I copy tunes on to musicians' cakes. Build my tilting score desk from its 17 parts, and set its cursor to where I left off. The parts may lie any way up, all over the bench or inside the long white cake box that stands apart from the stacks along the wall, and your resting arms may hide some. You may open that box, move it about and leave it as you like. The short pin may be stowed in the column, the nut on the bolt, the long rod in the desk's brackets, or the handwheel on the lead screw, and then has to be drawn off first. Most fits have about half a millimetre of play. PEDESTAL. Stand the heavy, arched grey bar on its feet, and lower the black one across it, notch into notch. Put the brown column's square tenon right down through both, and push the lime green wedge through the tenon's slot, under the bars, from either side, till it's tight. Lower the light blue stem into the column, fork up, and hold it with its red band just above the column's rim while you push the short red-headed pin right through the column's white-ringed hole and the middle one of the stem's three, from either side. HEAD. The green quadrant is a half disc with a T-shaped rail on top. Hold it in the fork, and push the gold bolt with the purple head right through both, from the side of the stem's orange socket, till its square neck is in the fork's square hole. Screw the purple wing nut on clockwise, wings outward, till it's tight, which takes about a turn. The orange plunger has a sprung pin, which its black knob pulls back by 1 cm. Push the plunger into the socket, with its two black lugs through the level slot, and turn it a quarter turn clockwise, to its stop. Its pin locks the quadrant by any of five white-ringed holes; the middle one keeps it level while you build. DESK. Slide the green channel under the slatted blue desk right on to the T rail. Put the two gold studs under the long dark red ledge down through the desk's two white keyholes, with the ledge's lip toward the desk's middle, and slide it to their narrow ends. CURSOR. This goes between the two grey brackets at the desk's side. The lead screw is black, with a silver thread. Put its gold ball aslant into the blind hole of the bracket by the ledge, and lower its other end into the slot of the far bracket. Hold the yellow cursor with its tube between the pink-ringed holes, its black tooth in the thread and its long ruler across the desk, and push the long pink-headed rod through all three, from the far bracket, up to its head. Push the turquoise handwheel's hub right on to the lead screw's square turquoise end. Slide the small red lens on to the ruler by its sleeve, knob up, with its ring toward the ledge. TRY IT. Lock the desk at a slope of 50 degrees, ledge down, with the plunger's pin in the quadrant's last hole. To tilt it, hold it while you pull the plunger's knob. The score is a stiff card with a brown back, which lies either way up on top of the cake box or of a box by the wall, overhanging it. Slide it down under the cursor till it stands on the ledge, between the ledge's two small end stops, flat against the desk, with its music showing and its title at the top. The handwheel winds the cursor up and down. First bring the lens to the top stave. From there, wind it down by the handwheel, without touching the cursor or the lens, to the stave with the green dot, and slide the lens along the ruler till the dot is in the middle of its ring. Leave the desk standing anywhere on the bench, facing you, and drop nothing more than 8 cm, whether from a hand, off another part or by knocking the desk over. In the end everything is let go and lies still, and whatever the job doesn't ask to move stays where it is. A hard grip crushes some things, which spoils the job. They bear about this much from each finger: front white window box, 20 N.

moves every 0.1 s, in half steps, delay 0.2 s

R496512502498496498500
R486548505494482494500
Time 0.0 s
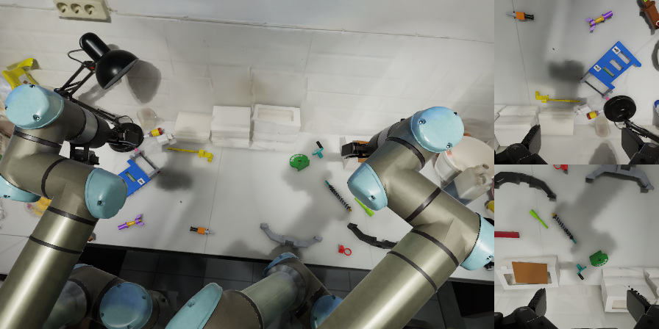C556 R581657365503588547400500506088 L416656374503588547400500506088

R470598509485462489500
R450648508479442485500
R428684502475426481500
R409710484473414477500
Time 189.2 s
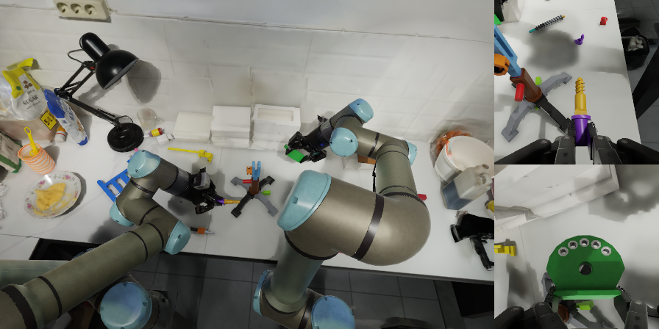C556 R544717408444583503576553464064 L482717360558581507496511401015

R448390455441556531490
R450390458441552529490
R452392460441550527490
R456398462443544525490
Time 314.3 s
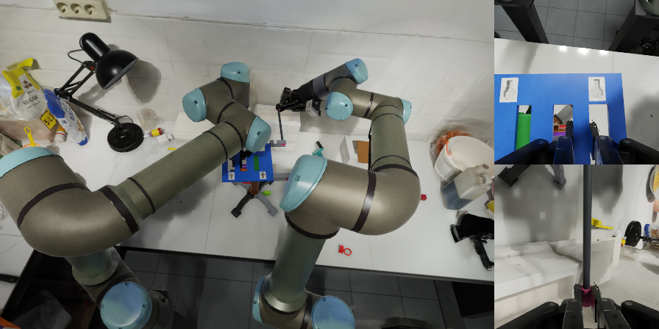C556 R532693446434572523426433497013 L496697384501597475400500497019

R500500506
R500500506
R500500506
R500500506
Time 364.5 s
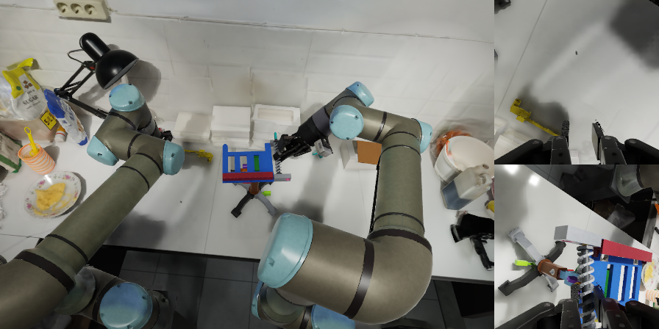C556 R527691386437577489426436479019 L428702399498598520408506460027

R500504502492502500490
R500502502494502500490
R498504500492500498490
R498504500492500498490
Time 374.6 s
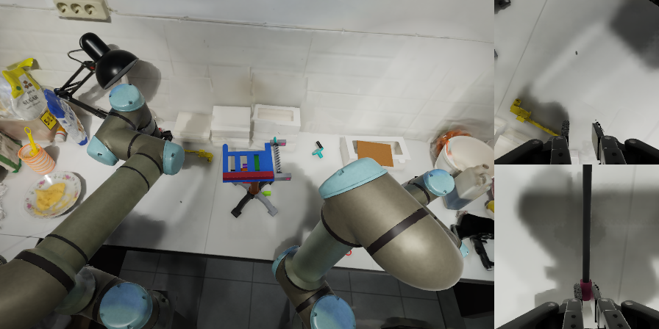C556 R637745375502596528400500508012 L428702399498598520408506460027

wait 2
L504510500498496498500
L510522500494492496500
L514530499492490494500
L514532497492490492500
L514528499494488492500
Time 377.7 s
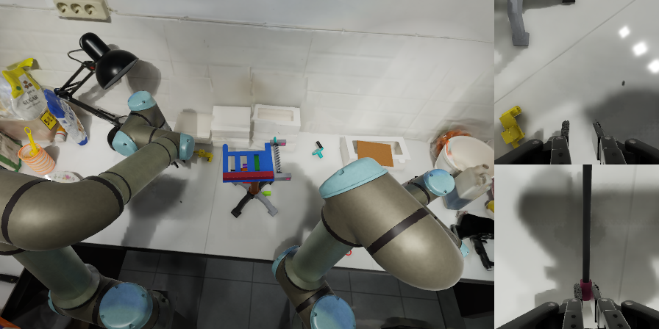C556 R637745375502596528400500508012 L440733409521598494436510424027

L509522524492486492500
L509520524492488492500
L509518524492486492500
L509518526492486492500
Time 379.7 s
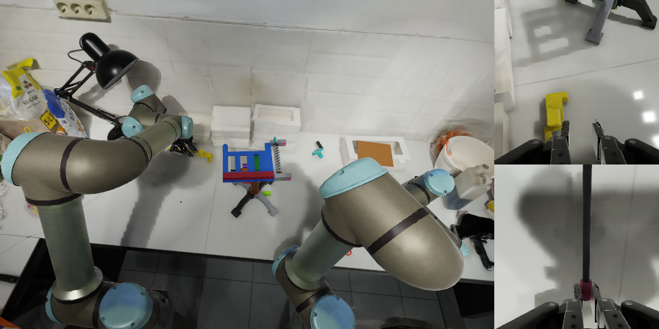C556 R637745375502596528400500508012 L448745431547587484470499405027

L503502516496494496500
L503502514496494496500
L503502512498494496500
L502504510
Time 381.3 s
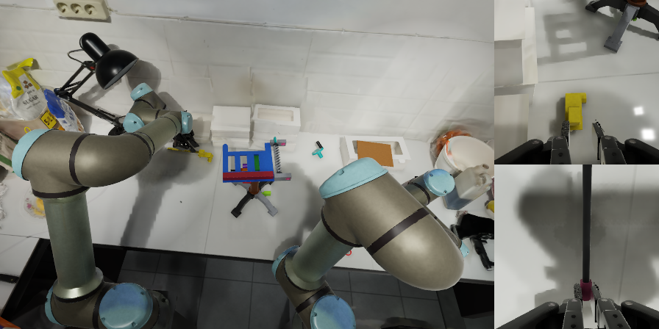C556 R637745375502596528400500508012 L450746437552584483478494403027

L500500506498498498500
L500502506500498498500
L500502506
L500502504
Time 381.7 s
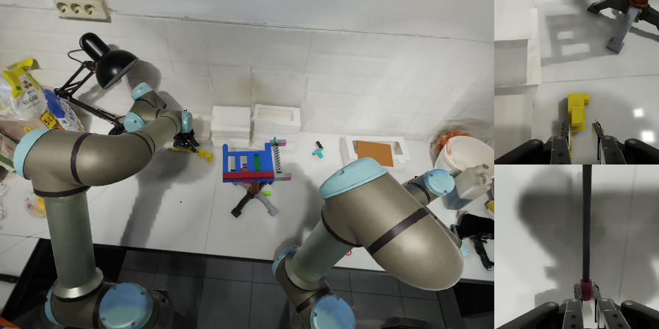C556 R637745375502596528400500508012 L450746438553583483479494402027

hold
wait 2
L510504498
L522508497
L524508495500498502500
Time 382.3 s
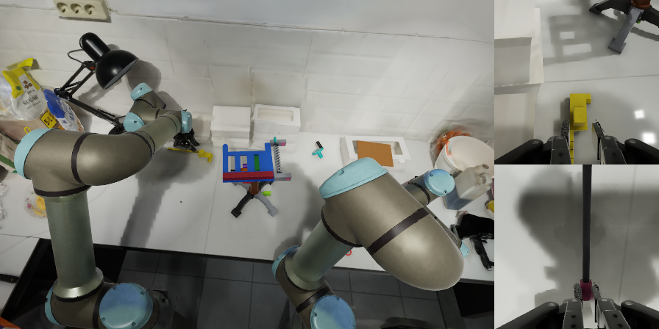C556 R637745375502596528400500508012 L450747439554583484480494402027

L520514495
L516522493
L516522495
L514520495
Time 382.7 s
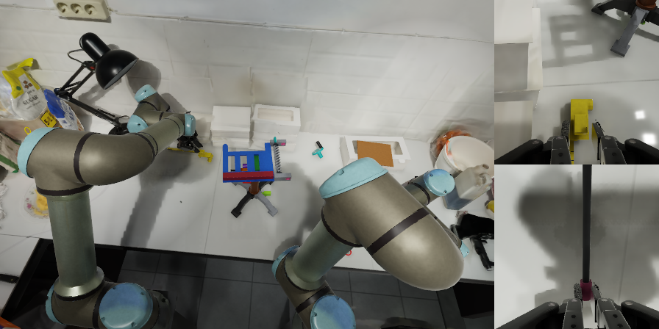C556 R637745375502596528400500508012 L454749438554583484480494402027

L512518495
L510516496
L508514496
L506508498
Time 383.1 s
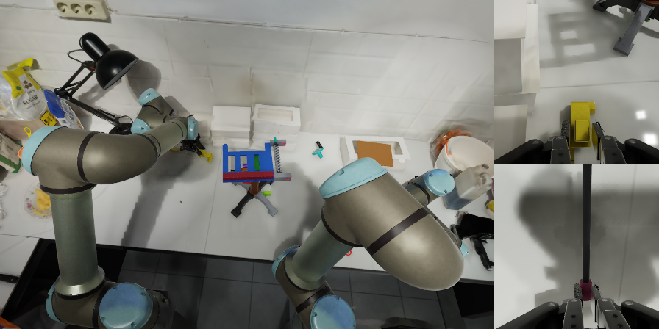C556 R637745375502596528400500508012 L456752437553583484480494402027

L504506498
L502502498
hold
L502502498500502500472
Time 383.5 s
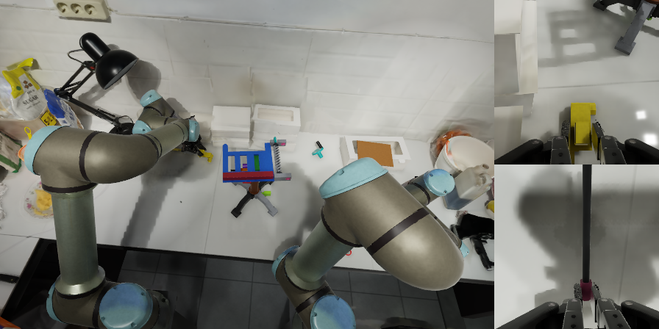C556 R637745375502596528400500508012 L457753437553583484480494402027

L502500498500500500472
L502500500500500500474
L500500500500500500483
L500500500500502500483
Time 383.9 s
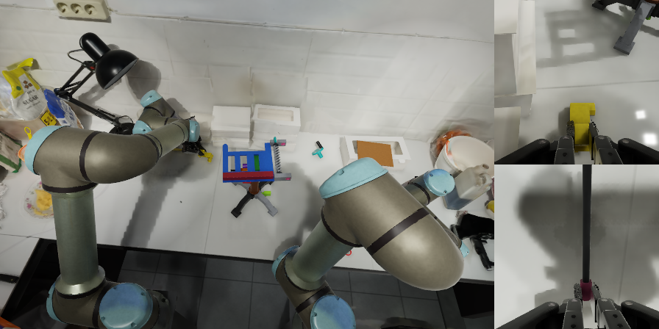C556 R637745375502596528400500508012 L457753437553583484481494402017

L500500500500502500483
hold
hold
hold
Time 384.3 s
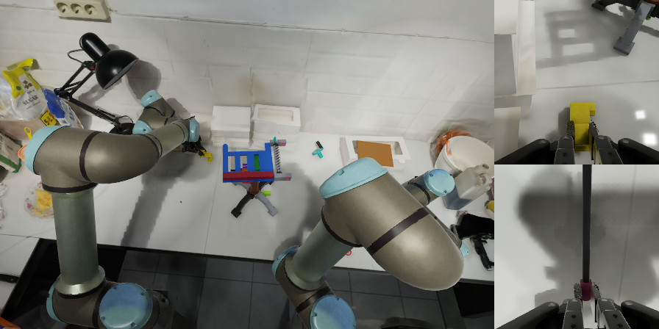C556 R637745375502596528400500508012 L457753437553583484480494402017

hold
L500492500
L500482500
L500460500
L500442502
L500434502
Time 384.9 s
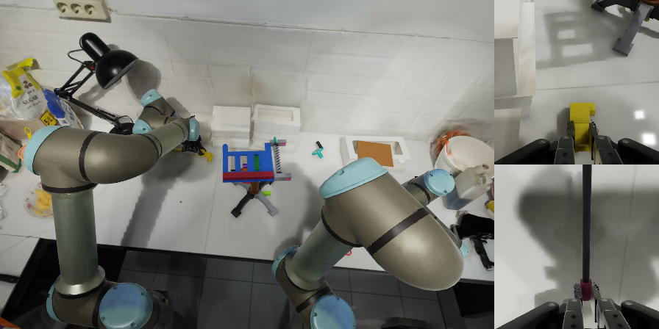C556 R637745375502596528400500508012 L457751437553583483480493402017

L500434500
L500456500
L500478500
hold
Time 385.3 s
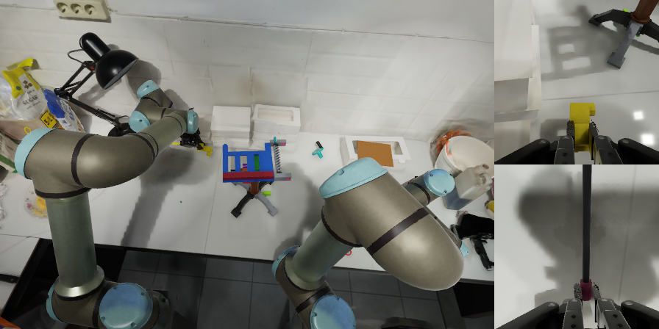C556 R637745375502596528400500508012 L457740437553583483480493402017

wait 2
L500502490502498500490
L499504478502496500490
L500508468502494502490
L500506468
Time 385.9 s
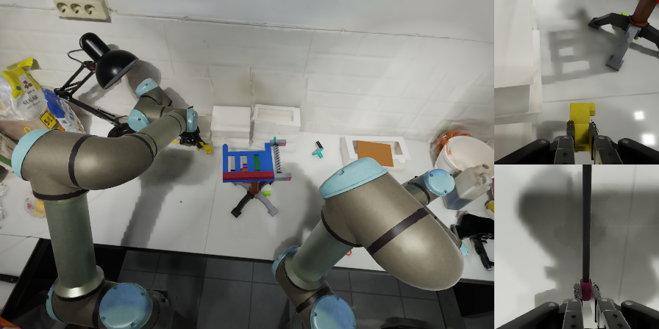C556 R637745375502596528400500508012 L457740435553583485481495402017

L500508468502496502490
L500508468502494502490
L501508472502494502490
L520472465504492502490
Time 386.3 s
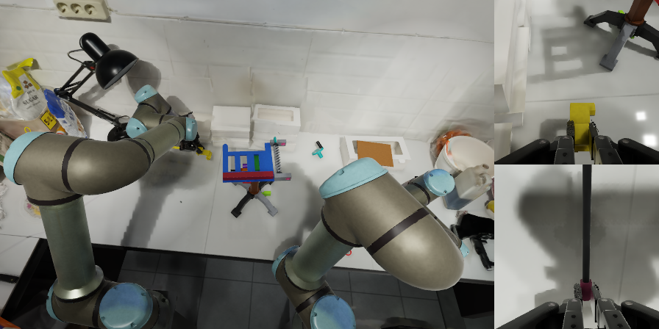C556 R637745375502596528400500508012 L457742429553584487484496401017

L538438456504488504490
L554408461504488504490
L555406475504488504490
L558402489504492502490
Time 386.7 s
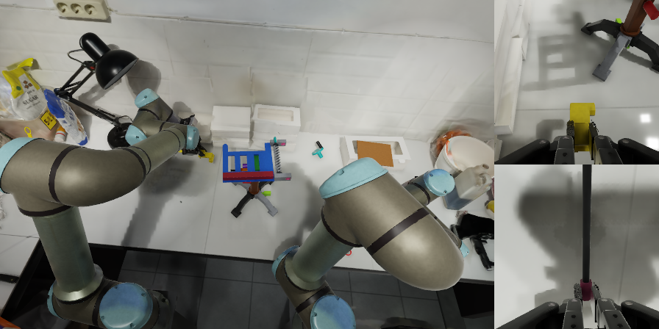C556 R637745375502596528400500508012 L463733422552585493490498401017

L560400491504492502490
L560402495502494502490
L562402497502494502490
L564404497502494502490
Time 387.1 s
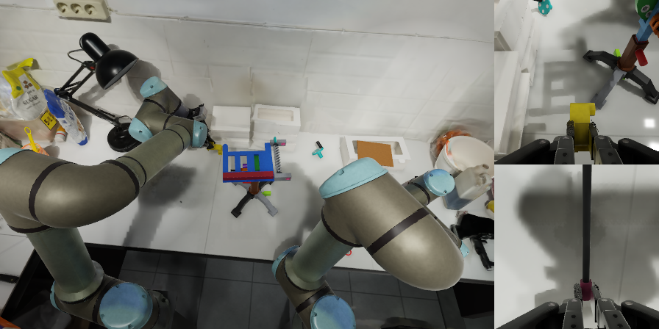C556 R637745375502596528400500508012 L474715421551586497495500400017

L566404497
L568406493502494500490
L570408493
L573412486502494502490
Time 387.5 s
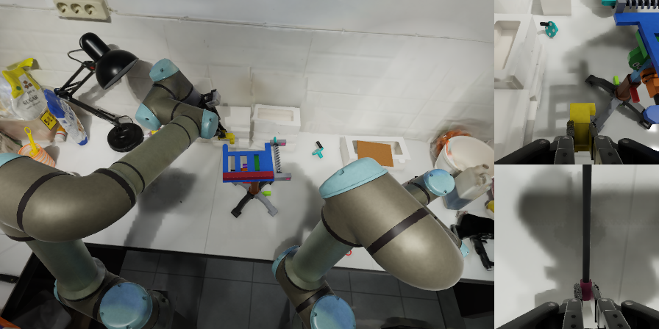C556 R637745375502596528400500508012 L486697420550586500498501400017

L577414484
L581424472502496502490
L584430466502496500490
L565456469
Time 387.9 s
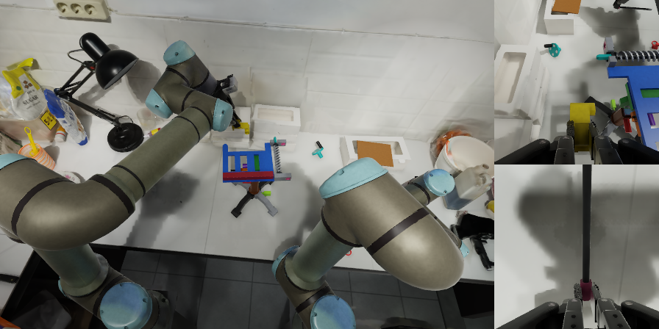C556 R637745375502596528400500508012 L500681417549587502501502400017

L543476478
L525492483
L525492481
L525492481500498500490
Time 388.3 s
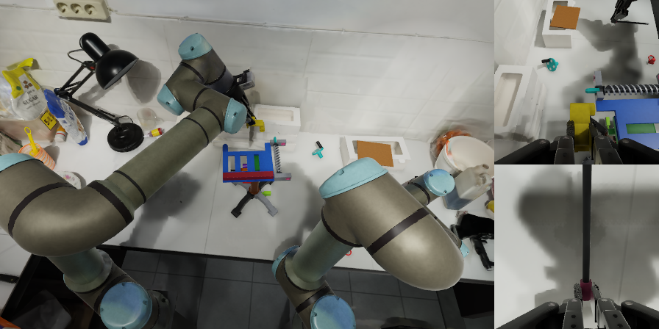C556 R637745375502596528400500508012 L510675412549587504502503400017

L525492481
L525492481
L515496487
L515502485
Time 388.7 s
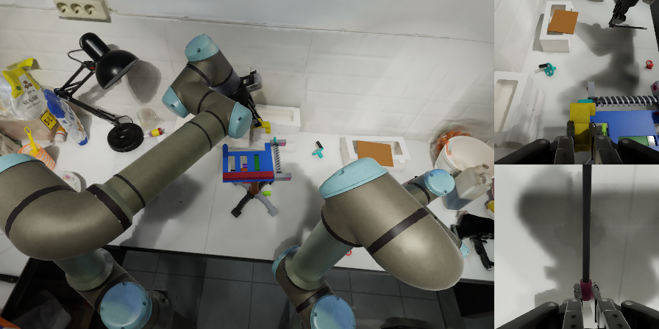C556 R637745375502596528400500508012 L514674409549587504503503400017

L515506483500498502490
L521506477
L521506477
L521506475
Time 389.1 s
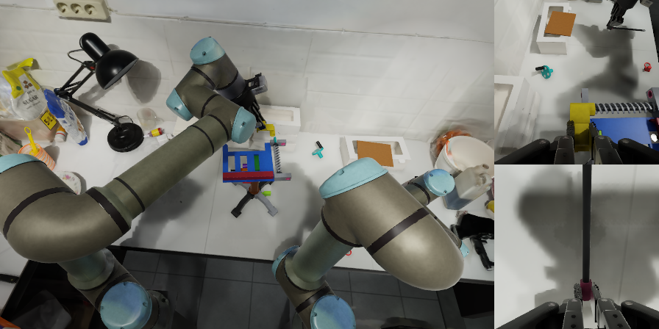C556 R637745375502596528400500508012 L517674406549587505503503400017

L521506475
L519506479
L515504485
L511506485
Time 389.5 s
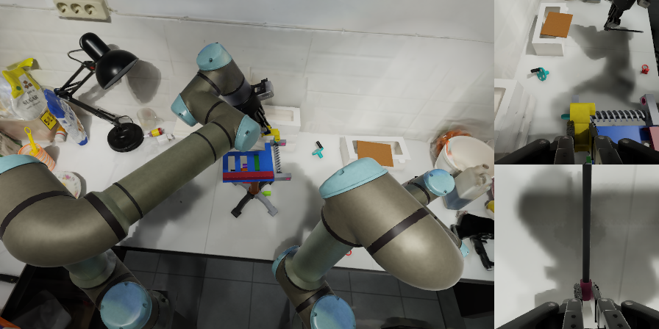C556 R637745375502596528400500508012 L521675401549587505503503400017

L509508486
L509512484
L509510486
L507508486
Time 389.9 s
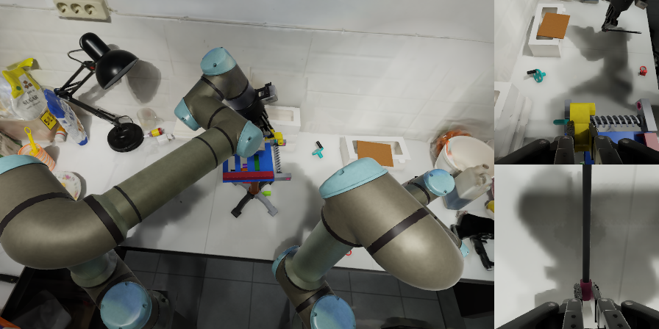C556 R637745375502596528400500508012 L523676399549587505503503400017

L507506488
L505506490500498500490
L506506492
L504506492
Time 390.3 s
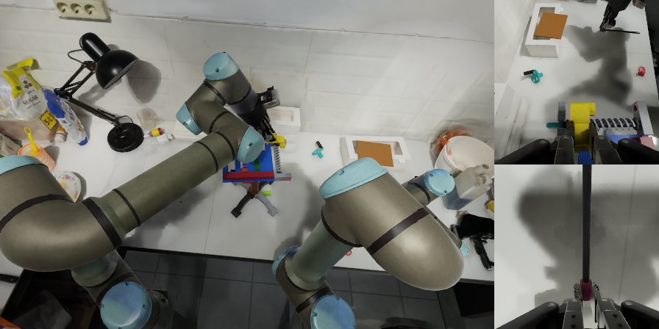C556 R637745375502596528400500508012 L525677396549587505504504400017

L504506492
L504506492
L504506494
L504504494
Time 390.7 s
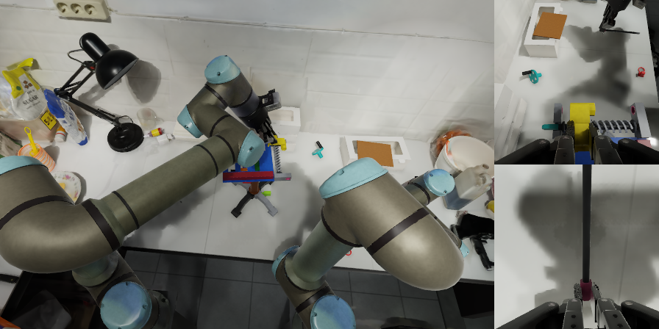C556 R637745375502596528400500508012 L526678395549587505504504400017

L504504494
L504504494
L502504496
L502504496
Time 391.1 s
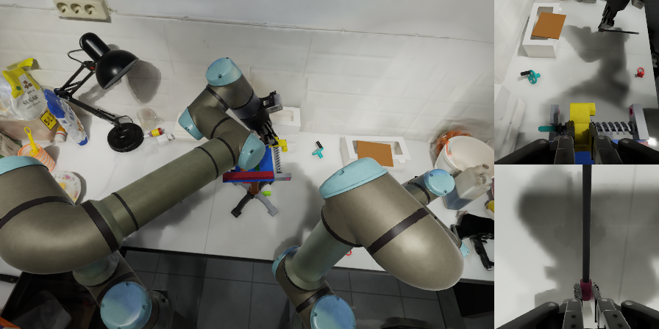C556 R637745375502596528400500508012 L526679394549587505504504400017

L502502496
L502504496
L502504496
L502504496
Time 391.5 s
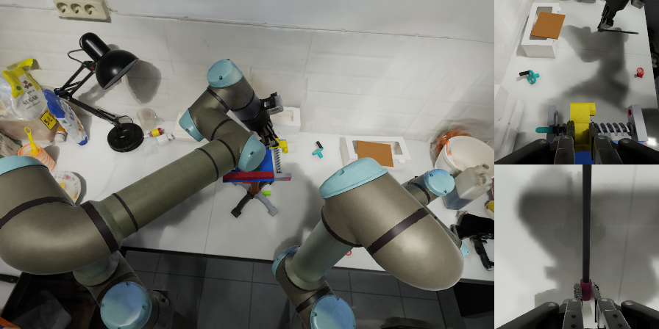C556 R637745375502596528400500508012 L527679393549587505504504400017

L504502496
L502502496
L502504496
L500504496
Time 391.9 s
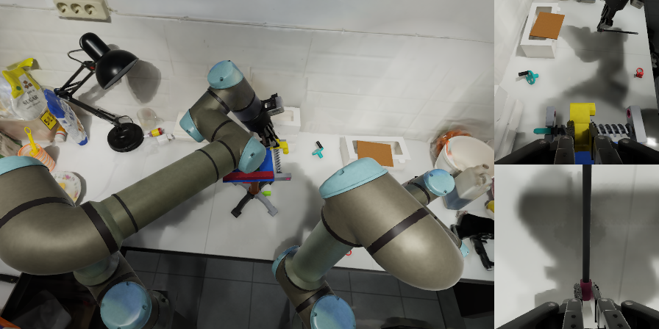C556 R637745375502596528400500508012 L527679393549587505504504400017

hold
hold
hold
hold
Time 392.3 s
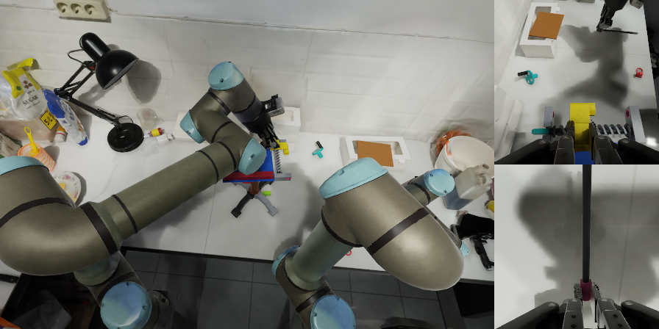C556 R637745375502596528400500508012 L527680392549587505504504400017

L500502500
L500504500
L500506502
L500506502
L500508502
L500508502
L500508502
L500506502
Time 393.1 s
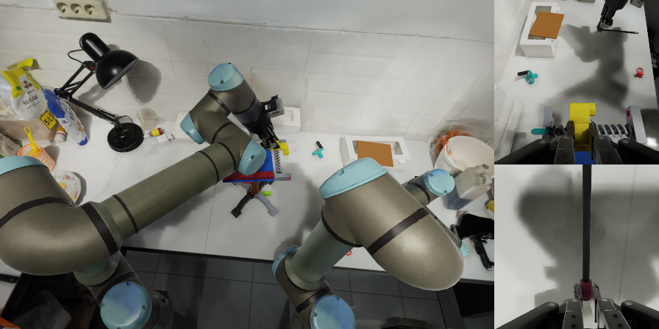C556 R637745375502596528400500508012 L527681392549587505504504400017

L500508502
L500508502
L500508502
L498508502
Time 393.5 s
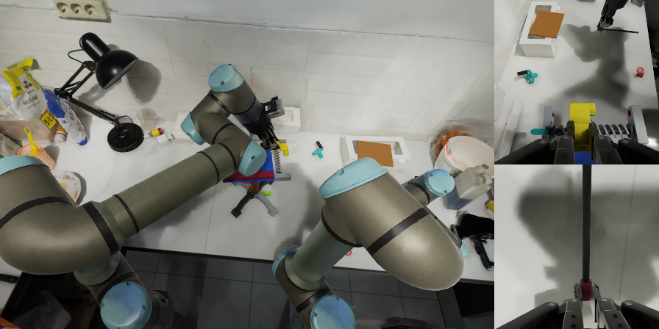C556 R637745375502596528400500508012 L528682392549587505504504400017

L498508502500500502490
L498508500
L500508500
L502506500
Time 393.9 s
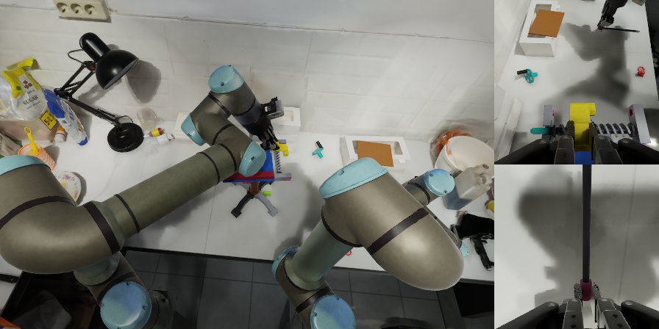C556 R637745375502596528400500508012 L527683393548588505504504400017

L502508502
L500508502
L500508502
L500508502
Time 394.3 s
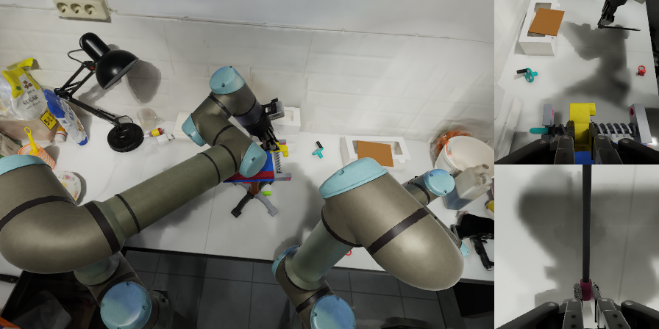C556 R637745375502596528400500508012 L528684393548588505504504400017

L500508502
L500508502
L498508500
L498508500
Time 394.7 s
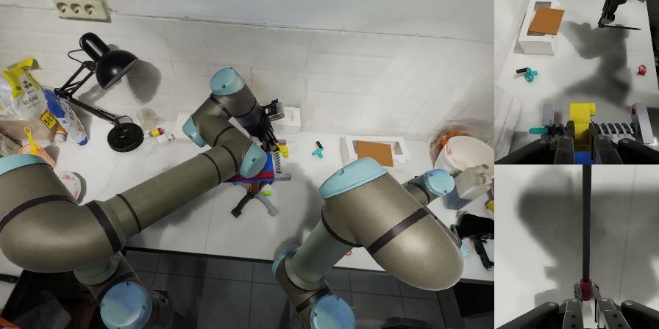C556 R637745375502596528400500508012 L528685393548588505504504400017

L498508500
L500504502
L500506502
L500506502
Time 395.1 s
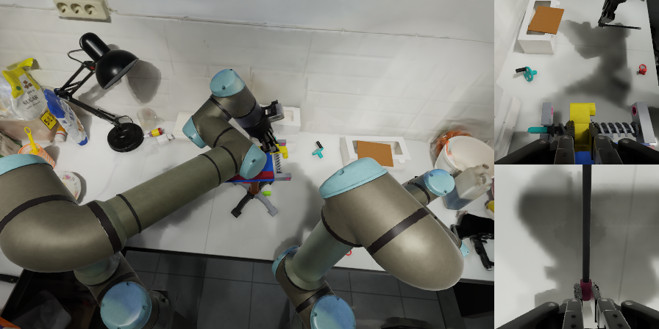C556 R637745375502596528400500508012 L528686393548588505504504400017

L500508502
L498508502
L498506500
L498504500
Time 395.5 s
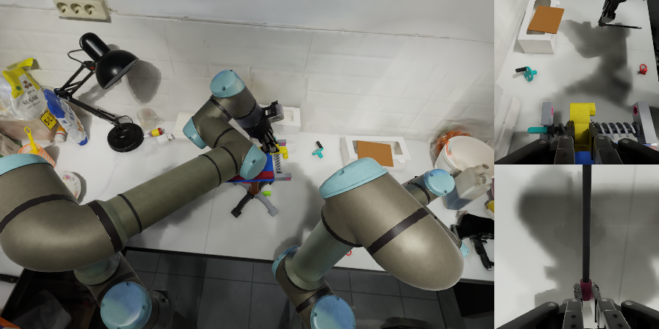C556 R637745375502596528400500508012 L528687393548588505504504400017

L500504500
L500504500
L500504500
hold
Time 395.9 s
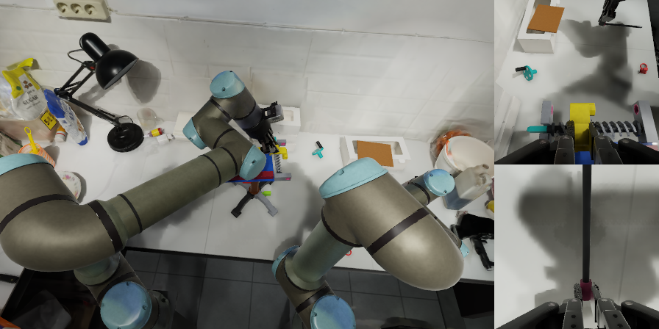C556 R637745375502596528400500508012 L527687393548588505504504400017

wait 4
R499494512502500502490
R492480548504498506490
R481460599509496512490
R463442648511494519490
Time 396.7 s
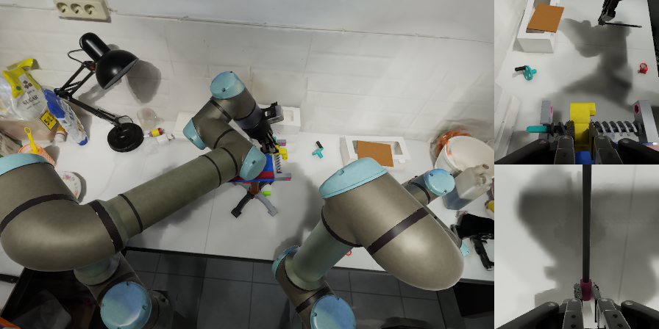C556 R637744377501596529400499508012 L527687393548588505504504400017

R439424679513494525490
R414410699513492529490
R388400702512492531490
R369398691508492532490
